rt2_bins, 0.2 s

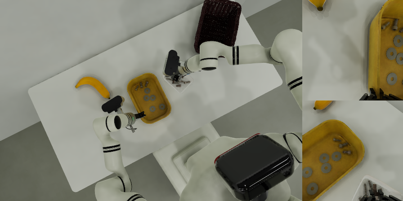R 413 -86 85, 21 20 -96, 70 -71 1, 12. L 318 158 49, -7 -29 -96, -8 -95 29, 9. Camera 273 122 1007, 9 -5 -99, -53 -85 0

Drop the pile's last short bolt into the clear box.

0 128 127 108 127 128 131 255 128 128 128 128 128 128 234
